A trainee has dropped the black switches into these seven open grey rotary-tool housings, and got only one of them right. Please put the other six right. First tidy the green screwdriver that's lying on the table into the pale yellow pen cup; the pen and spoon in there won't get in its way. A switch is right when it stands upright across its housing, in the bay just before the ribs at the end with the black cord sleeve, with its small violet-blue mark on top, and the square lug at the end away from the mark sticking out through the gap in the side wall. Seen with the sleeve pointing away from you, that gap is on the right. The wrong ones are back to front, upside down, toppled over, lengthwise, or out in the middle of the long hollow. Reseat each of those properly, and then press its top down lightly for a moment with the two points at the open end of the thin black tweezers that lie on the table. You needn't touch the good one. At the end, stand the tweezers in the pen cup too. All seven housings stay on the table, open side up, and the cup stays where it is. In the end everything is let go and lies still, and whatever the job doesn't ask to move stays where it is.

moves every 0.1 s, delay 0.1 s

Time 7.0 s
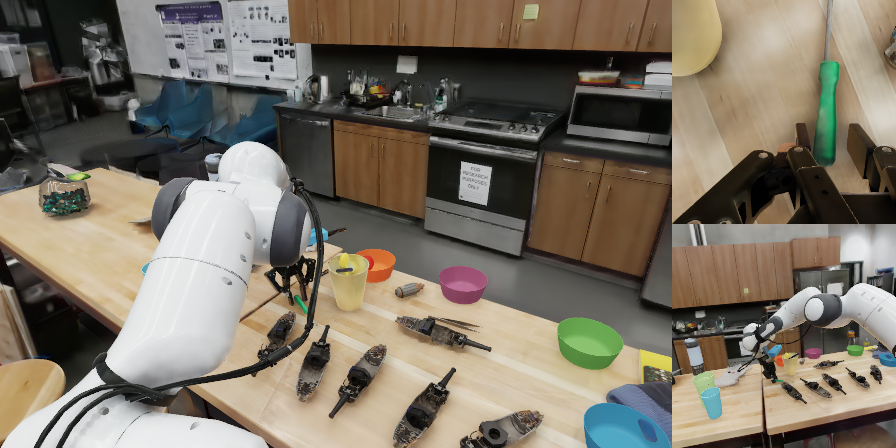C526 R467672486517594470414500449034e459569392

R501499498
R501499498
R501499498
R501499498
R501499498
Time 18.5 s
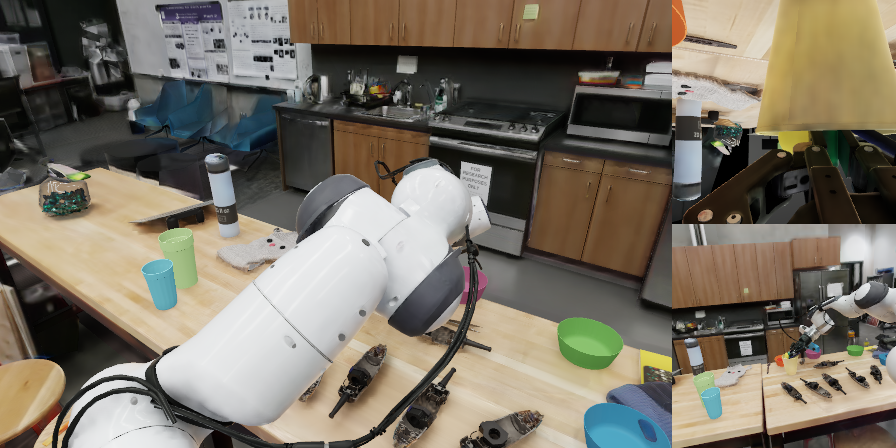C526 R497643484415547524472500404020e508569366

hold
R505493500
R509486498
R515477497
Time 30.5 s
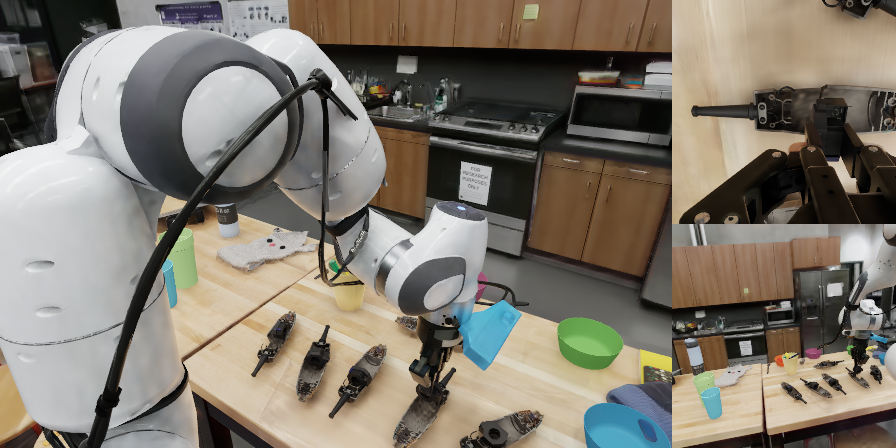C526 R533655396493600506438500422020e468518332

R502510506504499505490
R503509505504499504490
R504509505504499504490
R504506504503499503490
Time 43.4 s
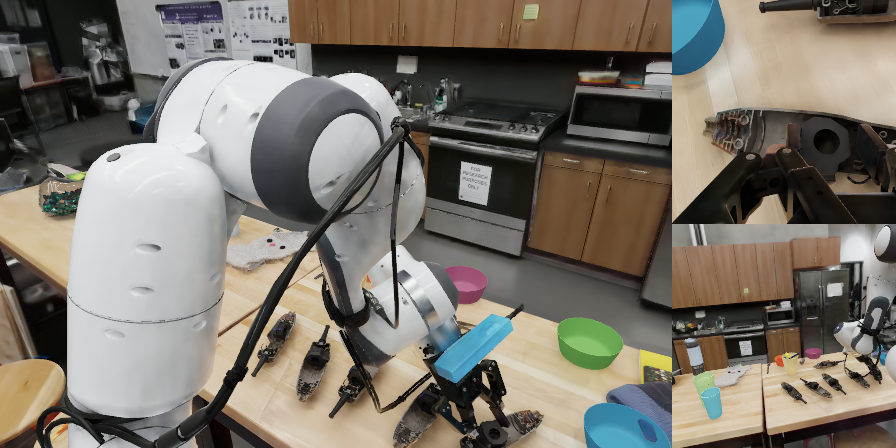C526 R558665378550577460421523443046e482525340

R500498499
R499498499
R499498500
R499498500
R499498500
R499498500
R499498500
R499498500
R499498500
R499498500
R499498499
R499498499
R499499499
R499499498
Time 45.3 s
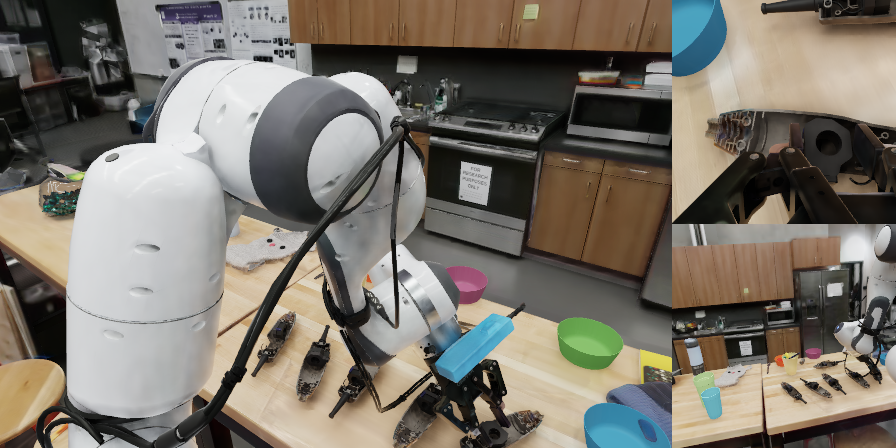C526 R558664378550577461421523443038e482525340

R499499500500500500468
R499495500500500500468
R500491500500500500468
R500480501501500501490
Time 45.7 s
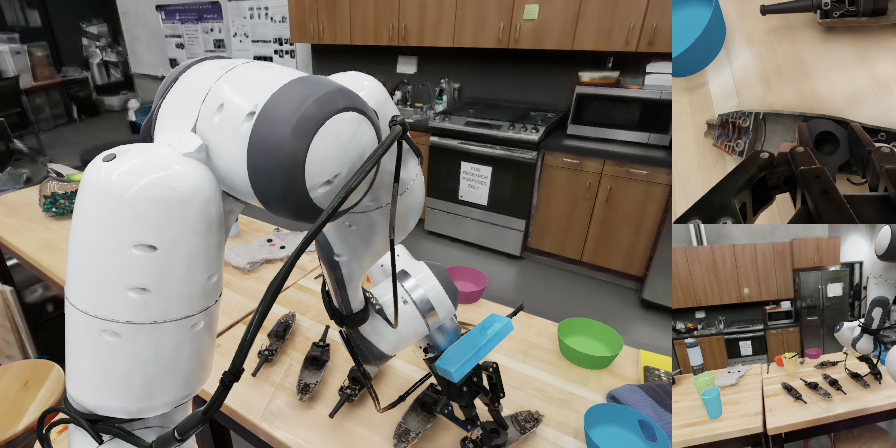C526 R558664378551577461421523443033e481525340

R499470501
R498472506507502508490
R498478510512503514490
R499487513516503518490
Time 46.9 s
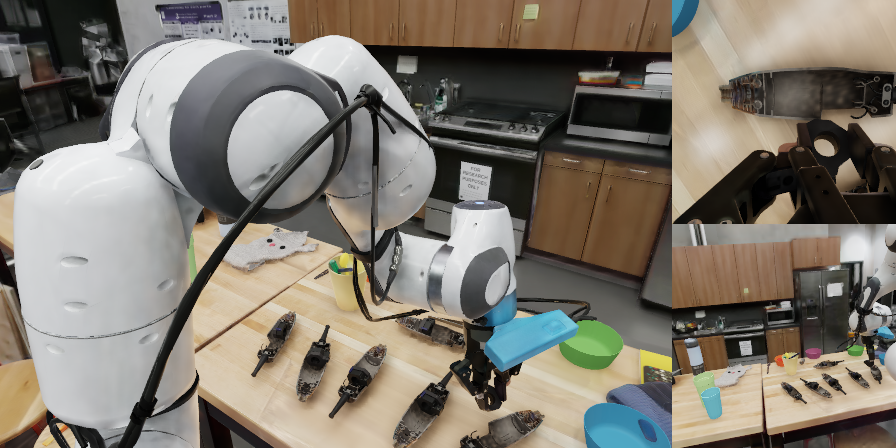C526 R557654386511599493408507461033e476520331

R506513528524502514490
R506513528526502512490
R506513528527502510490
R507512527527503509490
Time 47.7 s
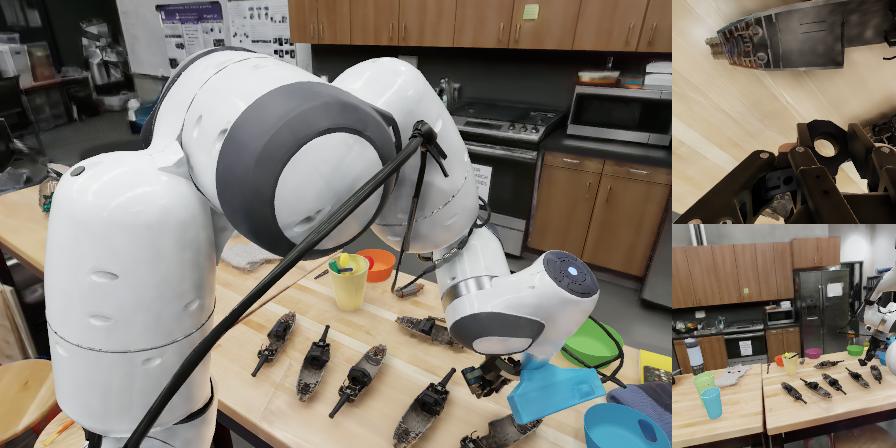C526 R557657396491591540404503472033e485523327

R508508531529502510490
R507505527523500508490
R507506524517500506490
R506506523513499504490
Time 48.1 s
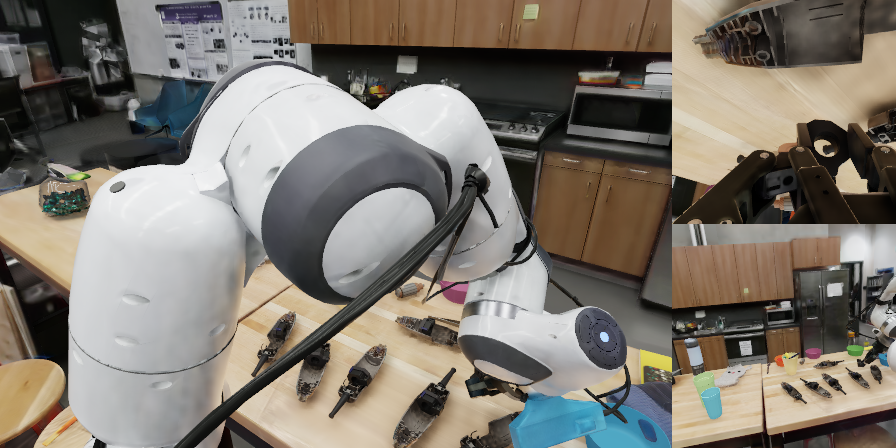C526 R558660399488580558403502476033e493527323

R504506522512499504490
R503506521511499503490
R503507519511499503490
R504508518510499503490
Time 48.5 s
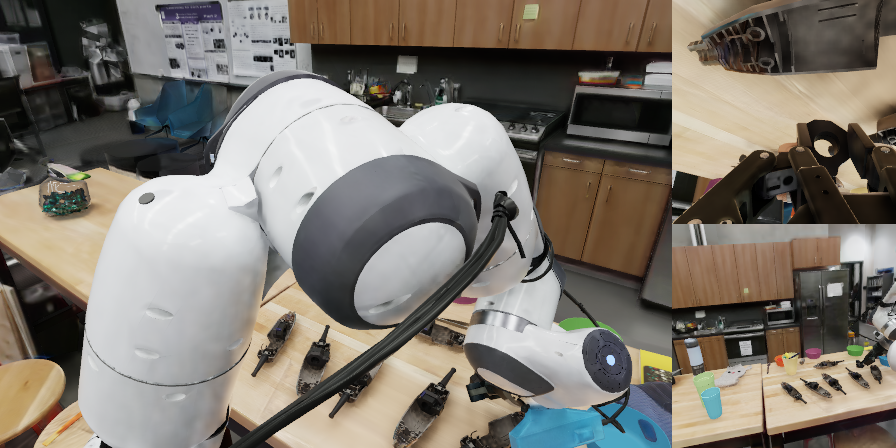C526 R558663401486577563403502477033e497530321

R505506517509499503490
R505503516508499503490
R505500515508499502490
R504499514507499502490
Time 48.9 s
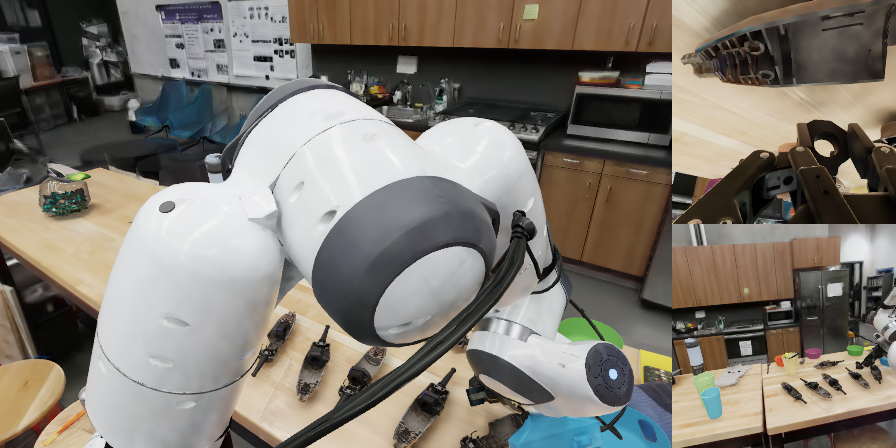C526 R558665402485575564403501477033e499531320

R503498514507499502490
R503498514507499502490
R503499512506500501490
R503501508504500501490
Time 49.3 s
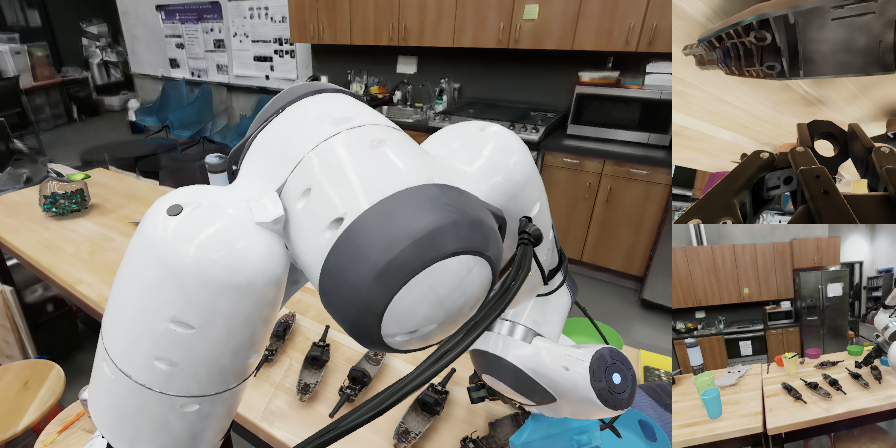C526 R559664404484573567403501476033e501532320

R501501504
hold
hold
hold
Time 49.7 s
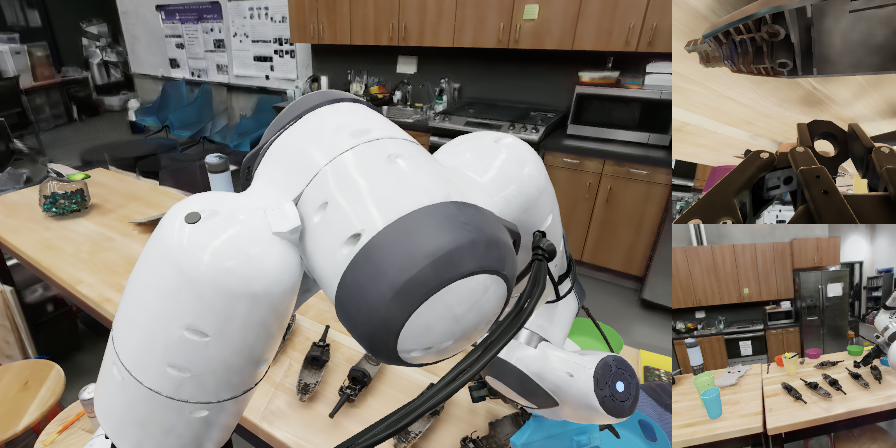C526 R560665405484570569403501476033e503534320

R499499499
R499499499
R499499499
R499499499
R499499499
R499499499
R499499499
R499499499
R499499499
R499499499
R499499499
R498499499
R498500499
R498500499
R498501499
R498501499
hold
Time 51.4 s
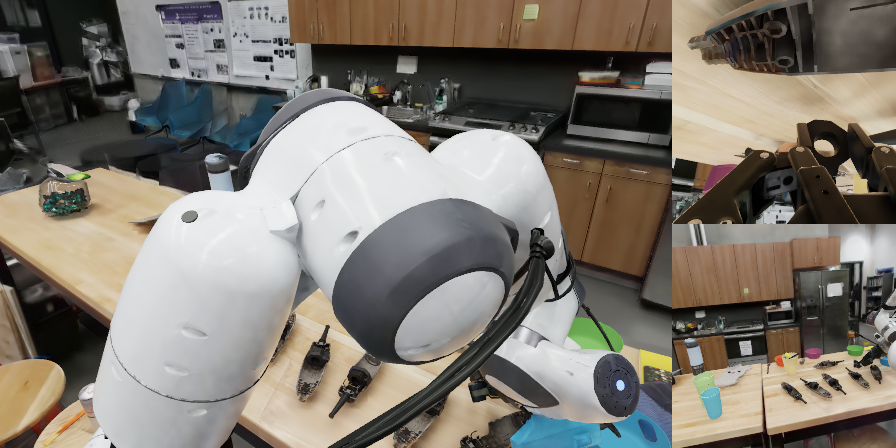C526 R560664405484570569403501476033e502534320

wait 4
R500504500
R500507499
R500509499
R501512499
R503514500
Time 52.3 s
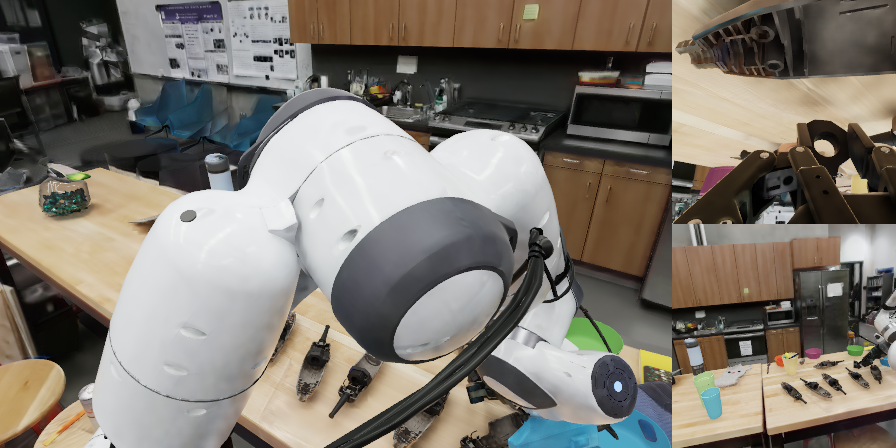C526 R558665405483571569403501476033e502534320

R504516500
R505517500
R505516501
R506514501
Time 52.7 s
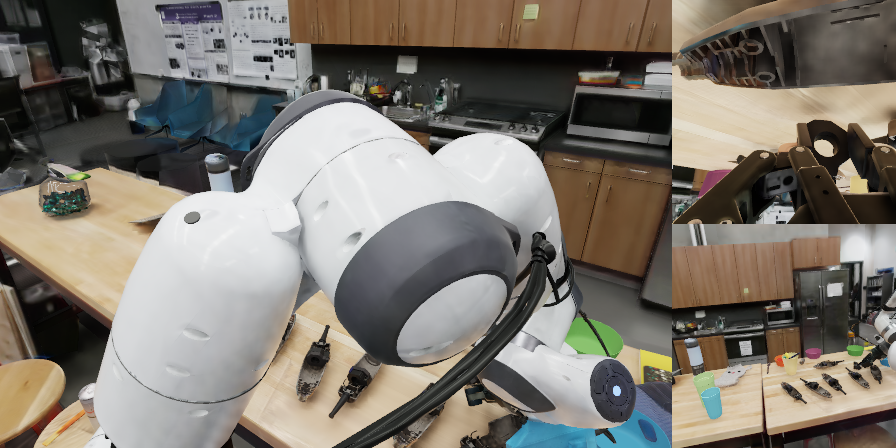C526 R558666405483570569403499476033e503534319

R507512502
R507511502
R507511502
R506509502
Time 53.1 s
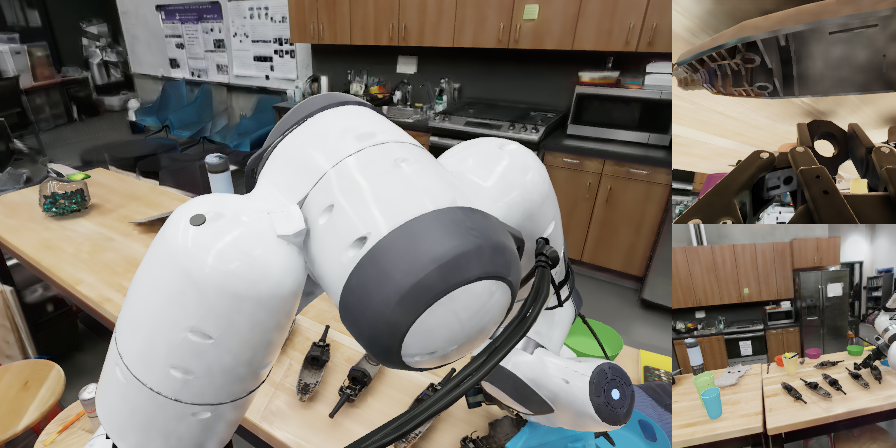C526 R558667404483571569403500476033e504535319

R506507503
R505503503
R504500502
R502499501
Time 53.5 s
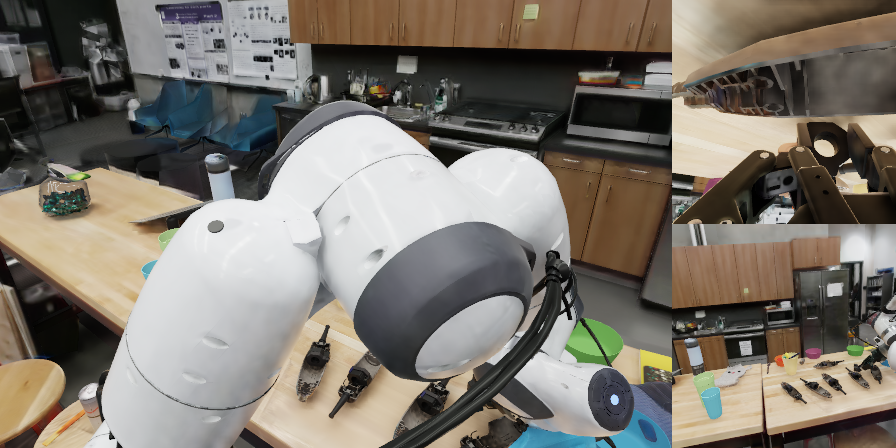C526 R559670405484571569403501476033e505536319

hold
hold
hold
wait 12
R499499499500500500514
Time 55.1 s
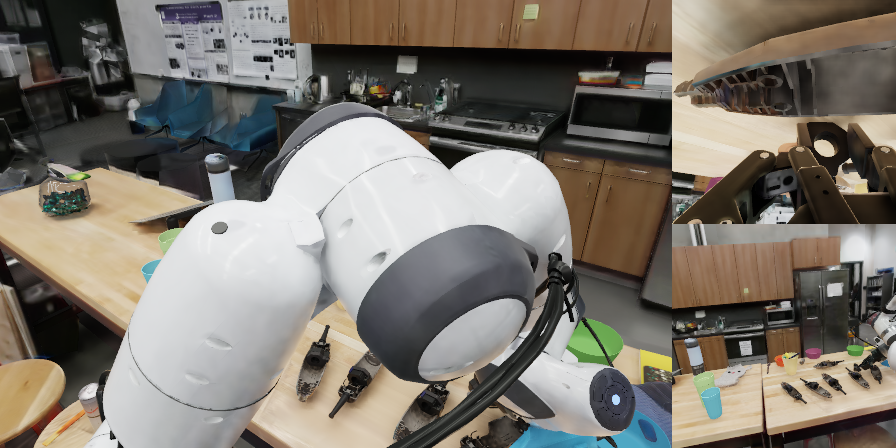C526 R560670405484570569403501476033e506537319

R499499499500500500514
R499499499500500500514
R499499499500500500507
R500495496
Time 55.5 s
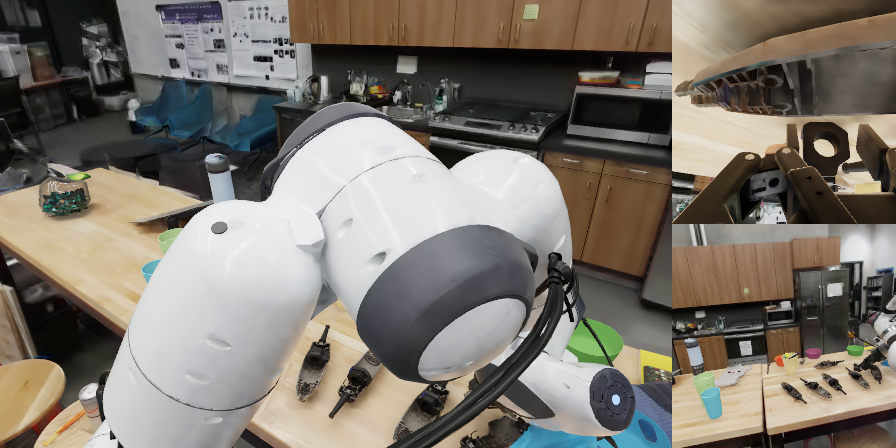C526 R560670405484570569403501476047e506537319

R500491493
R501480488
R501470484
R500467486497493499500
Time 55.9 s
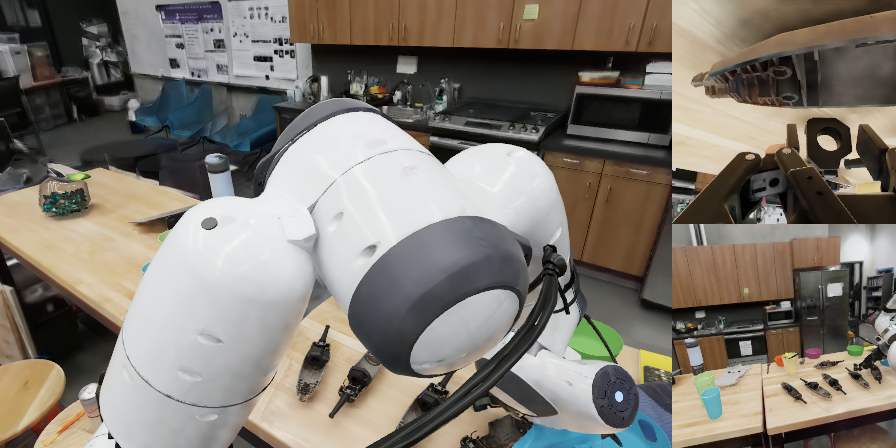C526 R561667404485571569403503476047e504535319

R498468489494486498500
R496477494491480496500
R497485500489477496500
R499491504490475496500
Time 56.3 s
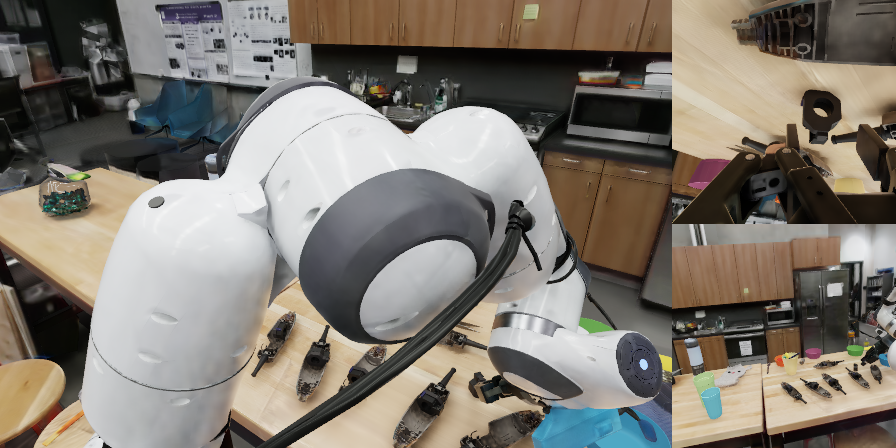C526 R561659401480575563407507463047e498530320

R500496506490475497500
R502498505491475498500
R504501505492474499500
R506503505493474501500
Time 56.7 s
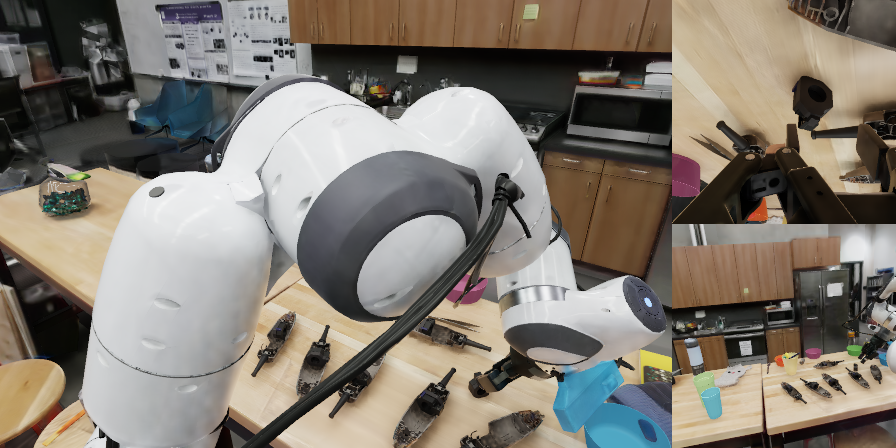C526 R560655402471582549421508439047e497530324

R508506505493474502500
R510508506494474503500
R510509506494473504500
R511510506496472504500
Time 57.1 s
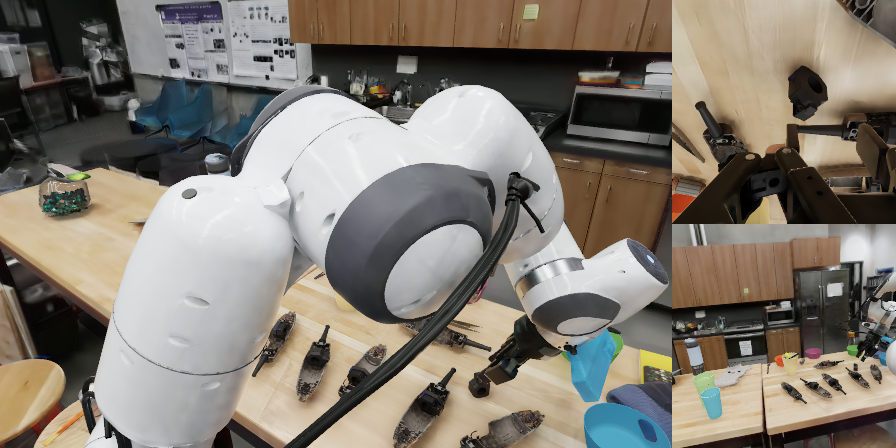C526 R560653404461586534440504420047e501533327

R511510505497472505500
R512511505497472506500
R513511504498472507500
R514511504498472508500
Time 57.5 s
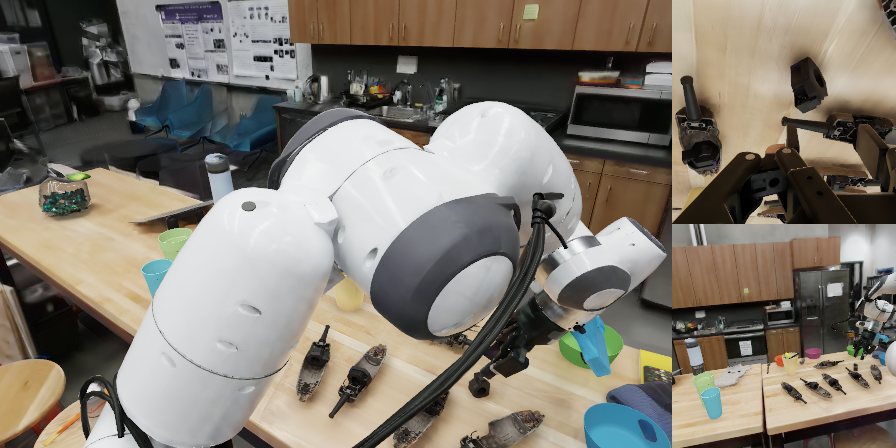C526 R560653406451585518464499407047e507540331

R514511504499472509500
R515511504500472510500
R515512503500473511500
R516513503501474512500
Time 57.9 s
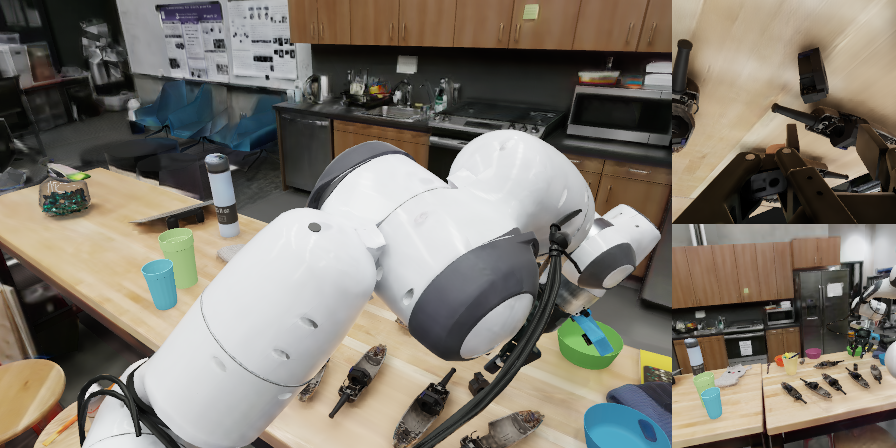C526 R560652407441581502492497400047e514551337

R516515503501475513500
R514520501501481510500
R513524499500488507500
R511526496499493505500
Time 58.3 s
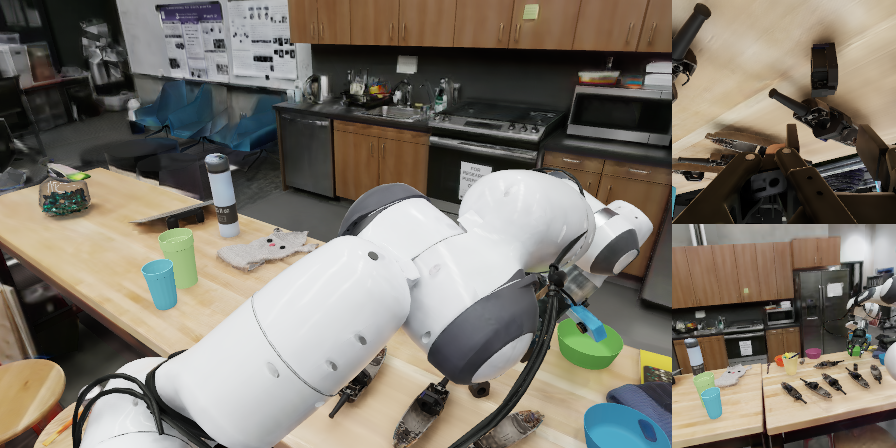C526 R561652410434575489516500401047e519564345

R510523493499495504500
R509521492499495503500
R507520492499496503500e508532503
R506518492499496502500e508528501
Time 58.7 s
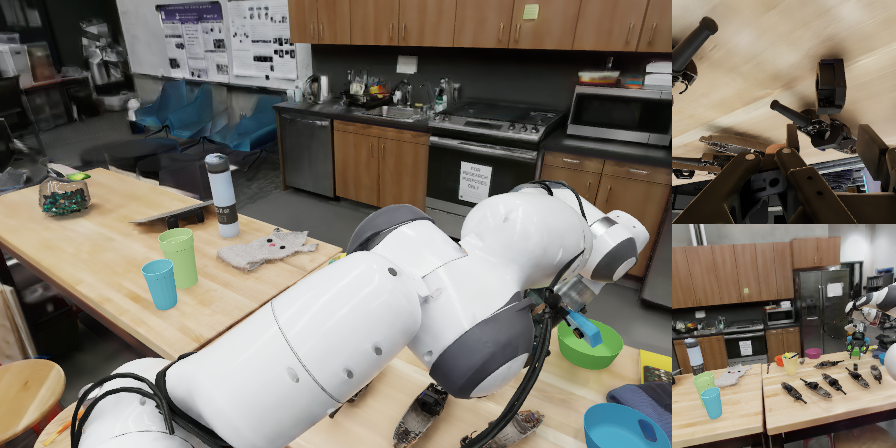C526 R561656410432572486521501402047e521572348

R506516493499498502500
R506513493
R506511491
R506510491
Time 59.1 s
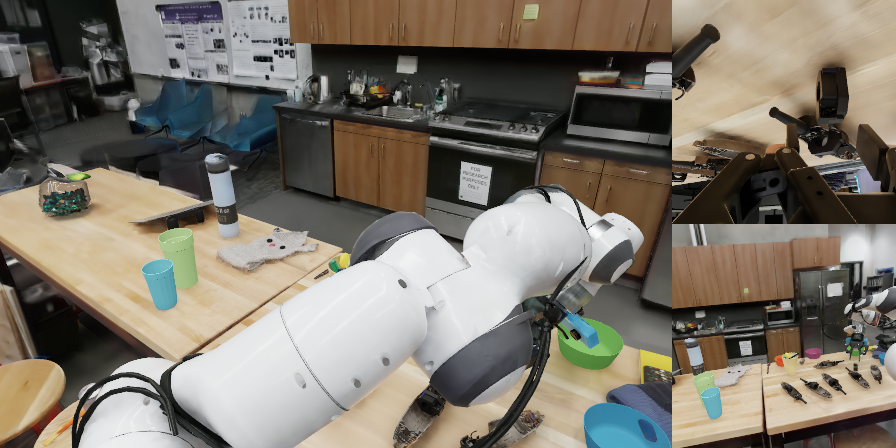C526 R561657411433572484524501403047e521575348

R506510491
R505509493
R503507496
R501504499
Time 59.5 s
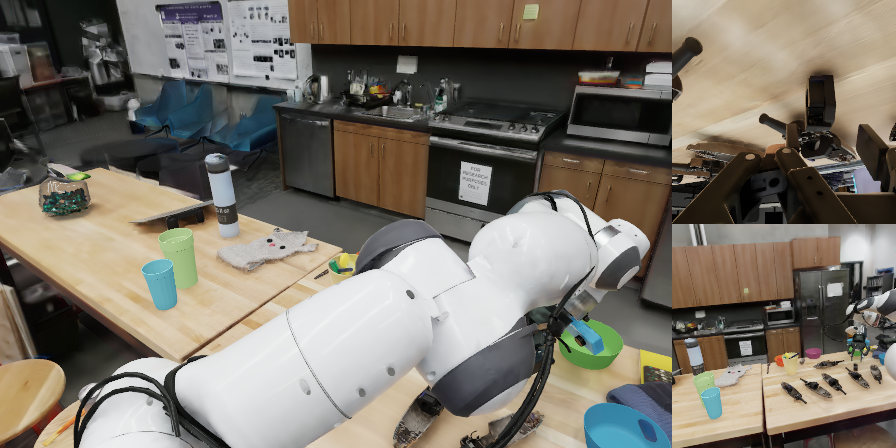C526 R563659408432571484524501403047e522577348

hold
R499498502
R499497502
R499498501
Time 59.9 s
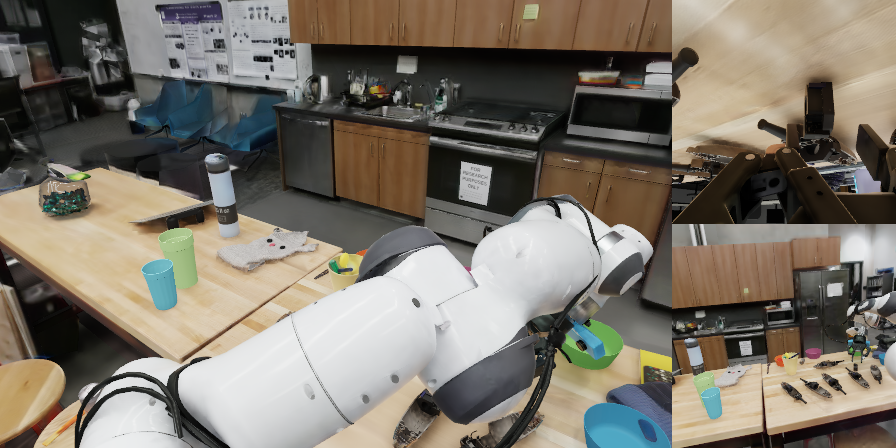C526 R563660408431571485523502403047e523579348

hold
hold
hold
hold
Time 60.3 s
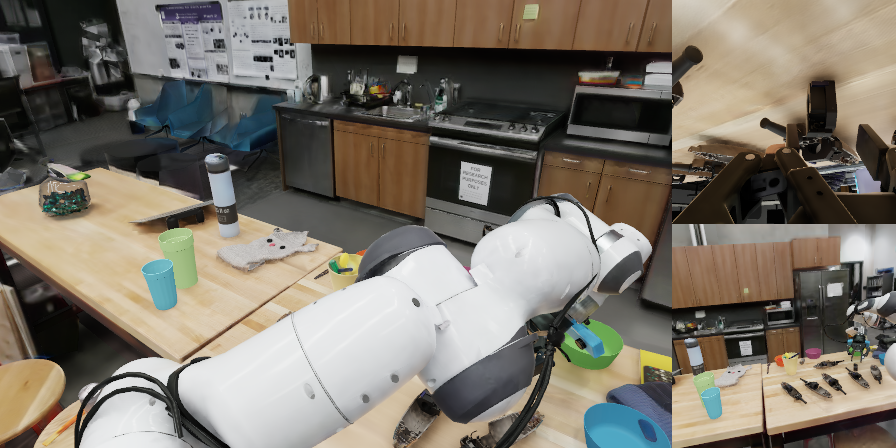C526 R563660409431571484523501403047e523579348

R500499498
R500499498
R500499498
R499505498
R498510498
R497510499
R496513500
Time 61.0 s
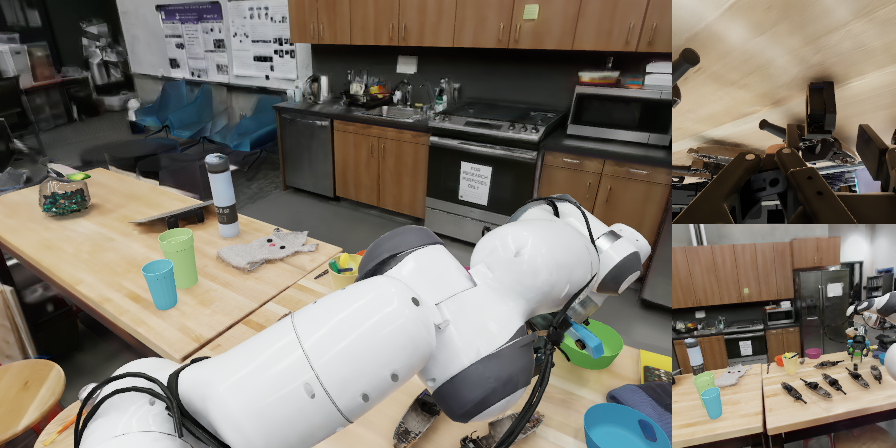C526 R562661408431571484523500403047e523579348

R497514501500499499500
R498514502
R498515503e503504494
R499516503e504505492
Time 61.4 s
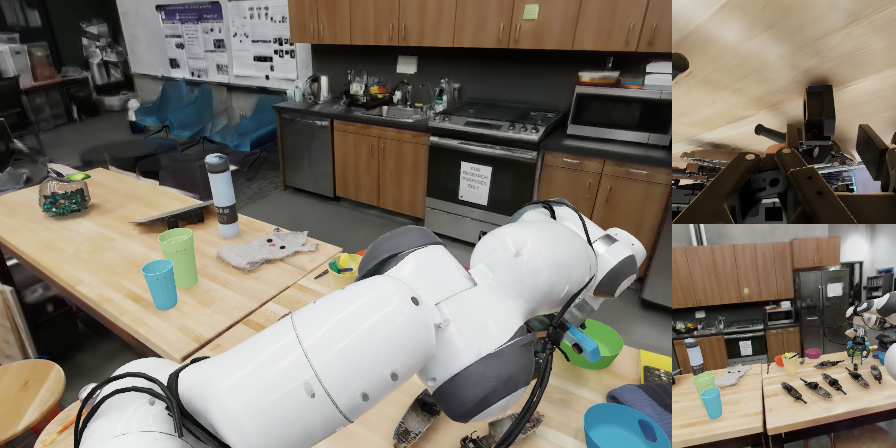C526 R561662407431570482525499403047e523579348

R498517504
R497517505504502500500
R498514505504502500500
R499511505504502501500
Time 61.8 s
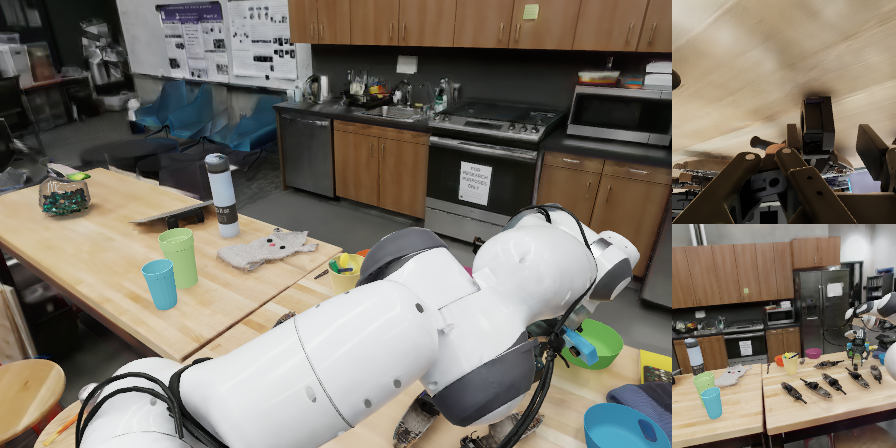C526 R561665407432571480526497403047e523580347

R499508506503502500500
R499507506503502500500
R499507507503502500500
R499507506503502500500
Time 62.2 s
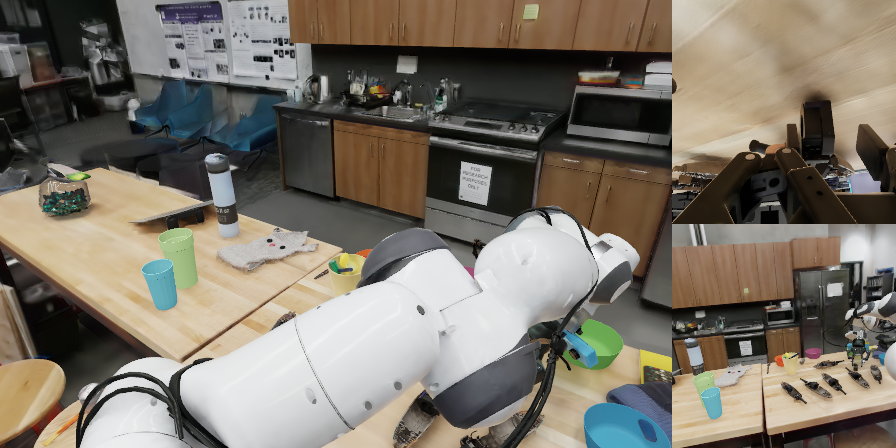C526 R561666407432571480526498403047e523580347

R499506504503501501500
R500504502
R500502501
hold
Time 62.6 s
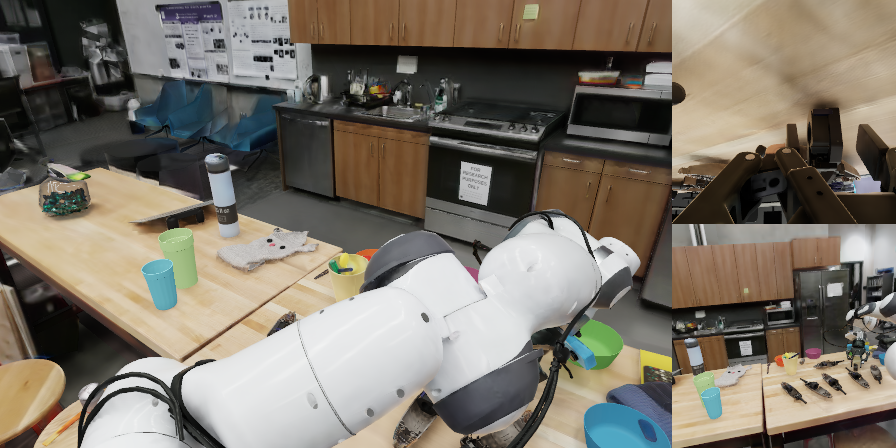C526 R561667408432571483525500403047e524581346

hold
hold
hold
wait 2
R501500500500500499460
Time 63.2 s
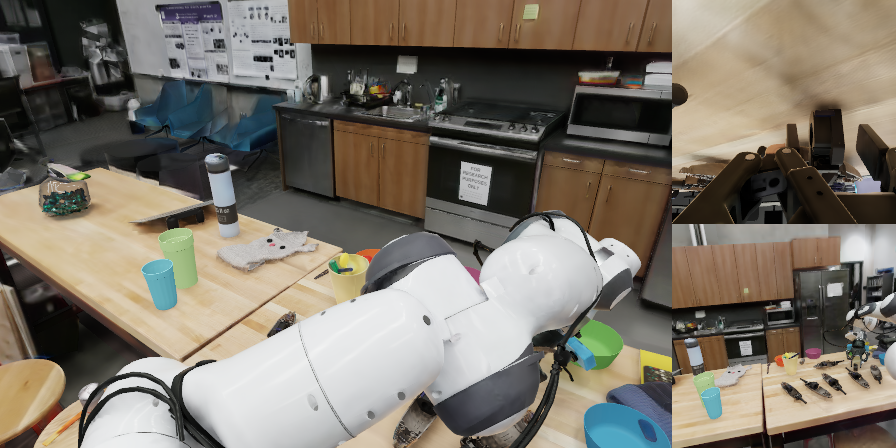C526 R560668408431571483524501403047e524581346

R501499500500500499460
R500499500500500500460
R500499499499500500468
R500499499499500500478
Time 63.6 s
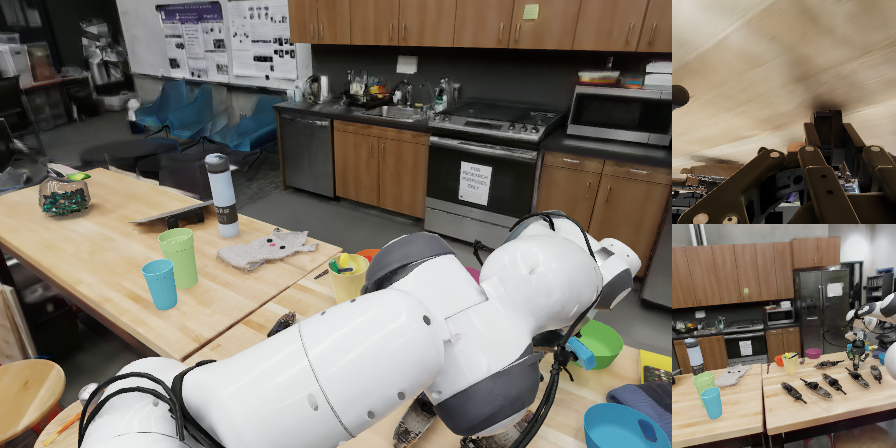C526 R561668408432571484524501403022e524581346

R500499499499500500479
R500495499499500500479
R500491499499500500479e502499495
R500479499e501492493
R499468499499501499490
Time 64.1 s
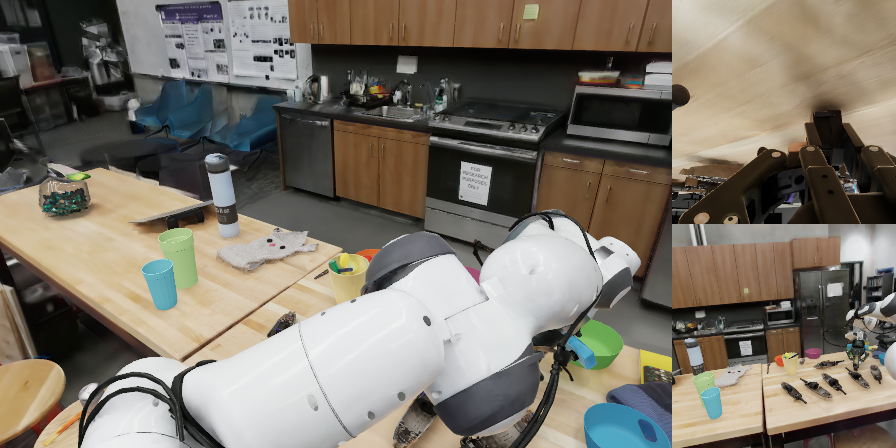C526 R561667409432572483525500403021e524580345

R497469493493504495490
R496472486487506490490
R494480481483508486490
R492487481482509484490
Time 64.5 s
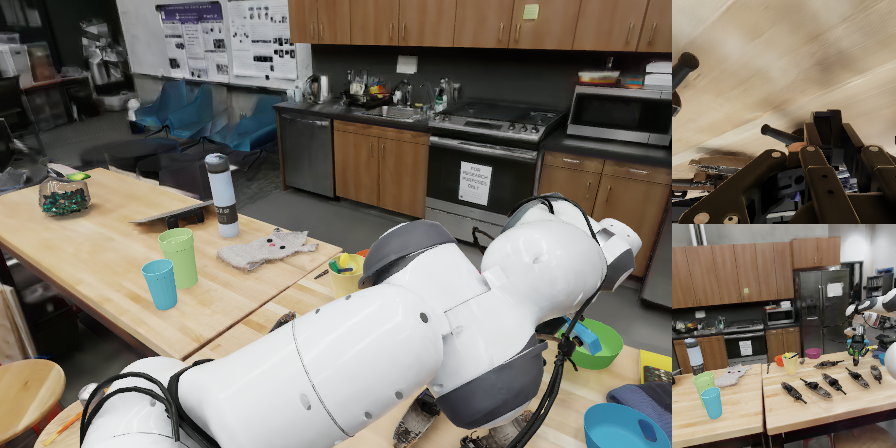C526 R562660409436574482520493402021e523575344

R492492479482510482490
R492495477482510481490
R493496475483511480490
R493496474483511480490
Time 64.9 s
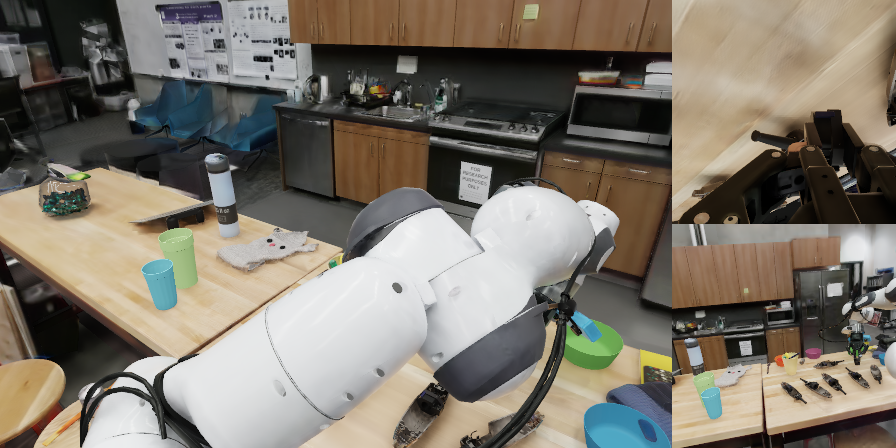C526 R561658406447581475507475404021e520564342

R493495474484512479490
R494495474484512479490
R494494475485512478490
R495494476485512478490
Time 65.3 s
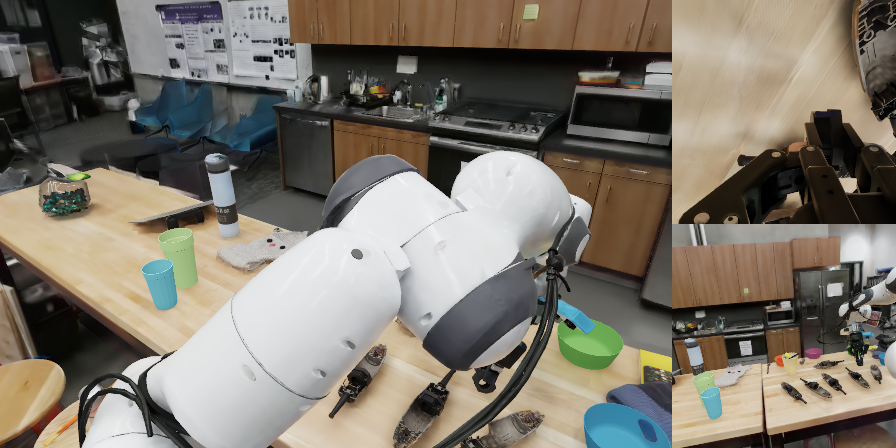C526 R560657401459585467490460409021e515554340

R495494477486513477490
R495494478487513477490
R495493479488512477490
R496493479488512476490
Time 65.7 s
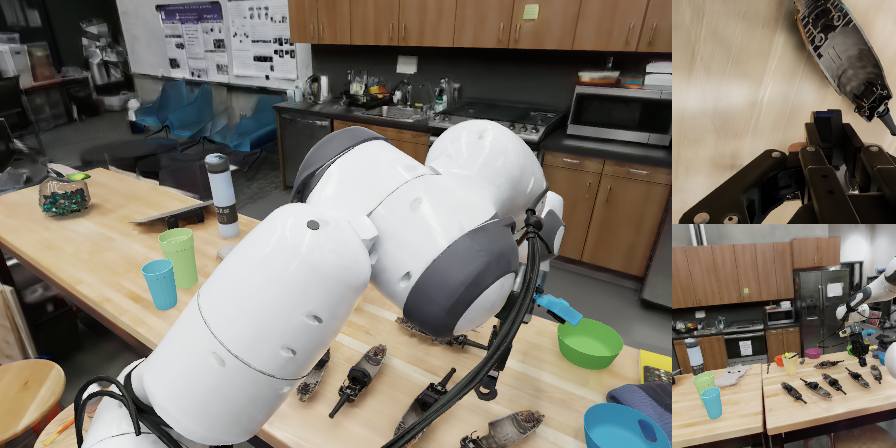C526 R559657397473588460469453417021e510546340

R496493479489512476490
R496493480490513475490
R497493480491513475490
R497492480491513475490
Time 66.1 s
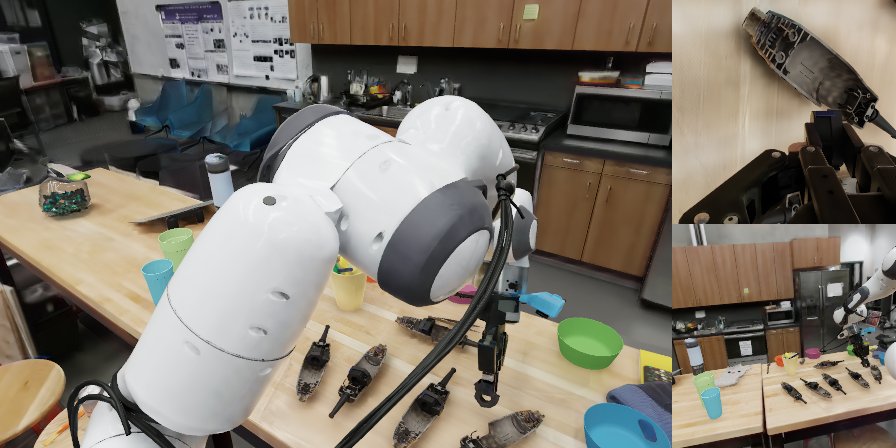C526 R558656393487587453449453428021e503540341

R497493481492512475490
R497494482493512474490
R497496482494512474490
R497496482494512474490
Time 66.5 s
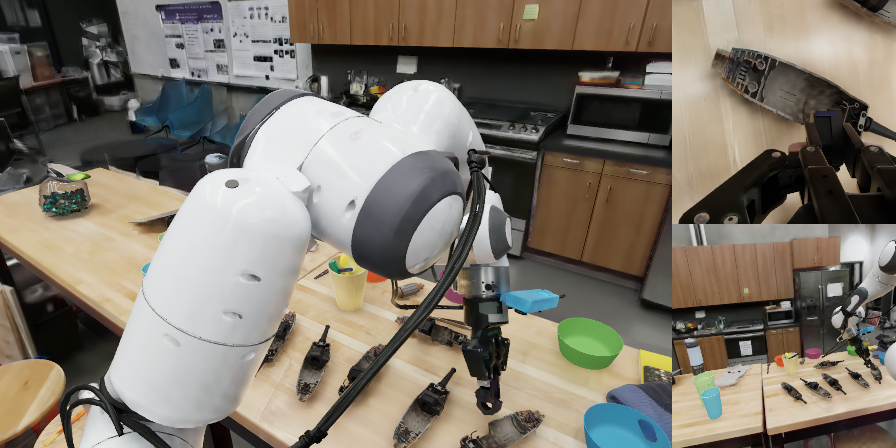C526 R557655388501584446431462439021e498535342

R497496482495511474490
R497496483496511473490
R497497483497511473490
R497497483498511473490
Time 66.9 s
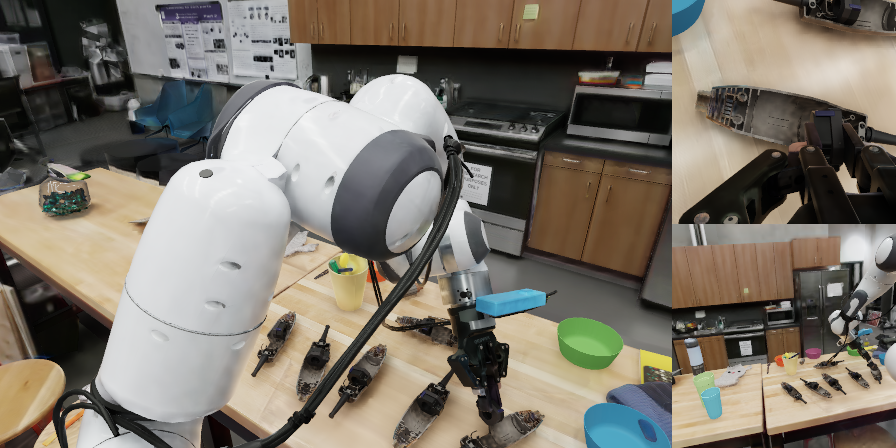C526 R556656384515578440417477450021e494533343

R498500487499508479490
R499502491500505485490e487495506
R501504494500503490490e491497506
R502504495500503492490
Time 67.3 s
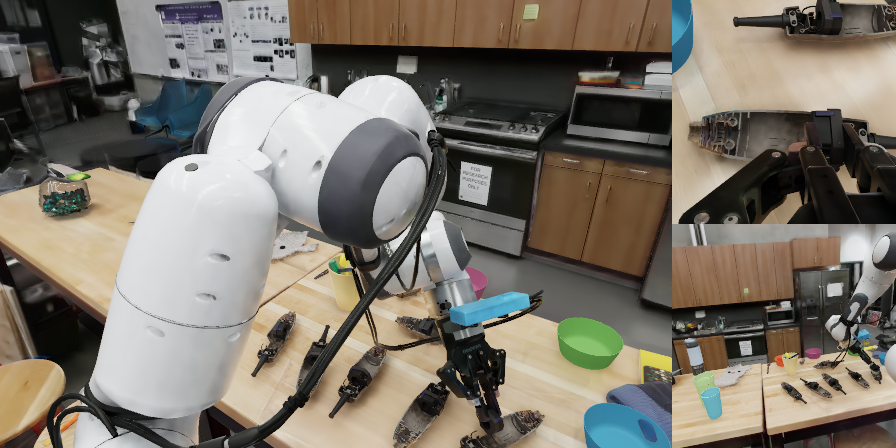C526 R555657381524573436410492457021e491532345

R502505496501502493490
R502505497501502493490
R502504498501501495490
R502503499501501496490
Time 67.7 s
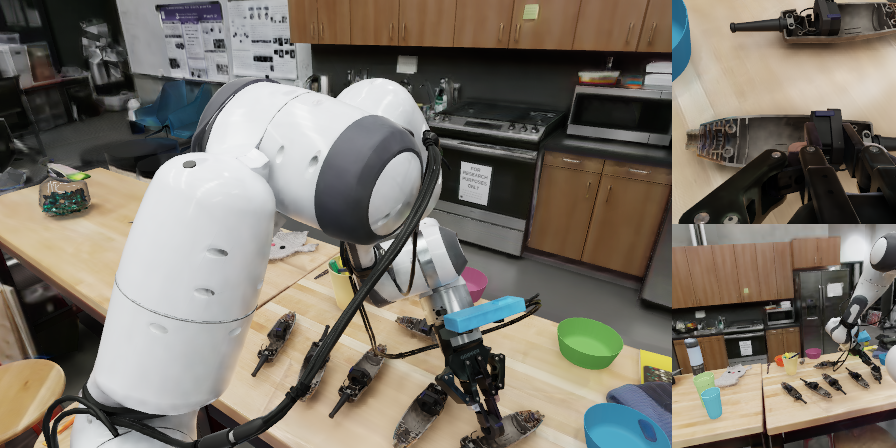C526 R555659380527571436409497458021e490532346

R502501500501501497490
R502501500
R502501500
R502501500
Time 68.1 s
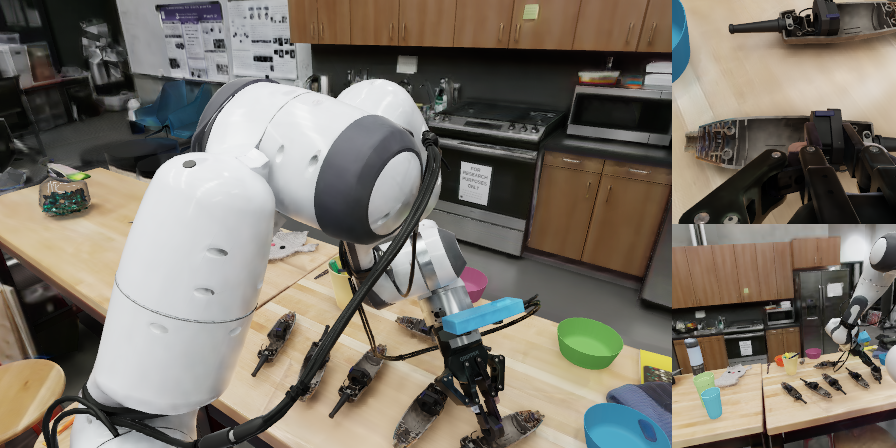C526 R555659379528571435409498459021e490532346

hold
hold
hold
hold
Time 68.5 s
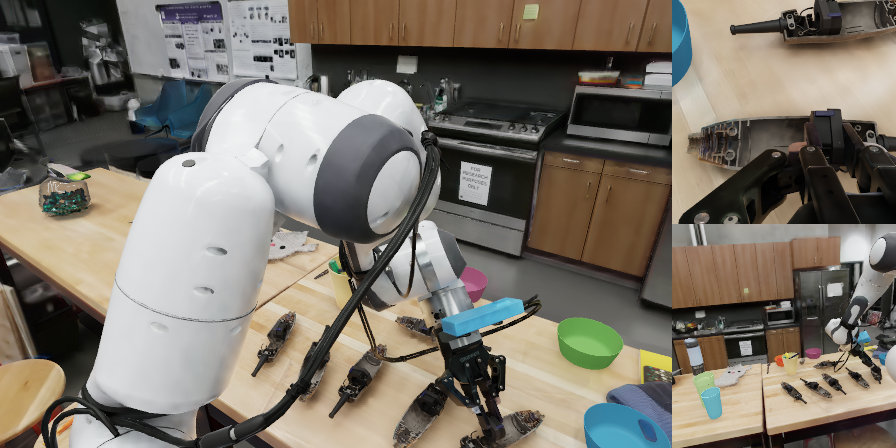C526 R556660379529571436409500459021e490532346

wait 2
R499502499
R499505499
R499507499
R499508499
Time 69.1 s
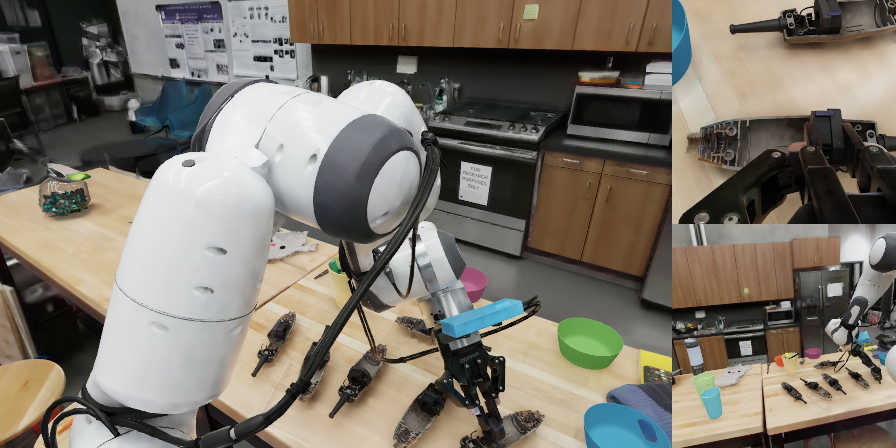C526 R556660379529571436409500459021e490532346

R499509500
R500510501
R500511502
R500512502
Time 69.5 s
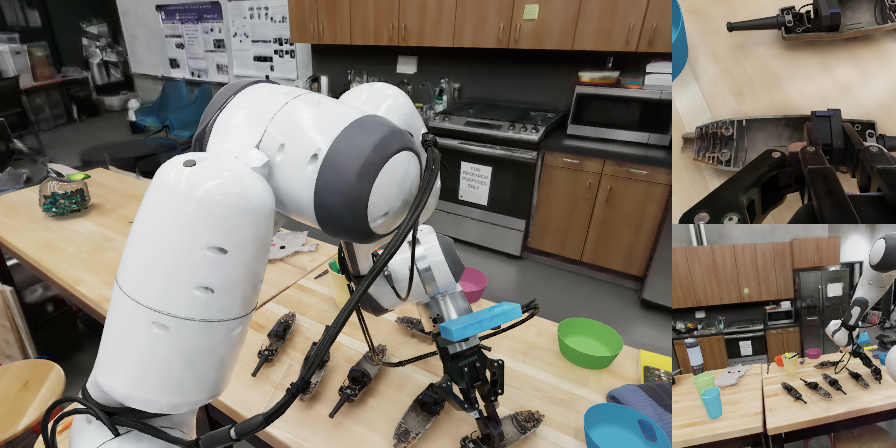C526 R555661379529571436409500459021e490532347

R501510502
R501508502
R501506502
R501504502
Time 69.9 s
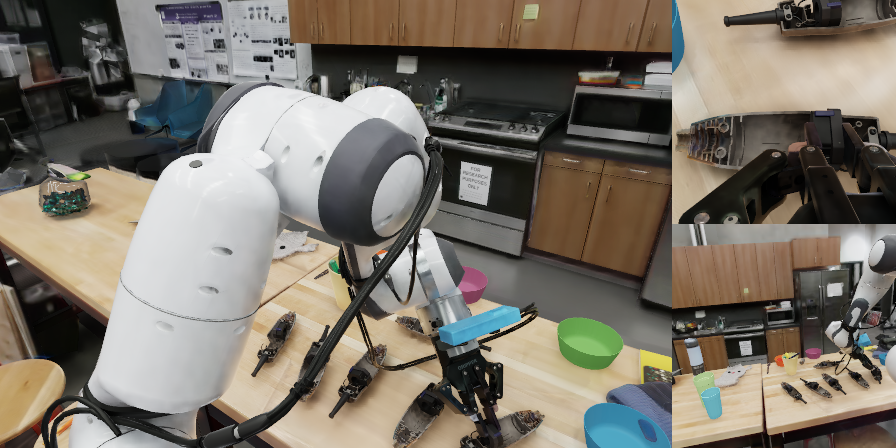C526 R555663379529571436409500459021e491533347

R502504502
R502504502
R502503502
R502502503
R502501502
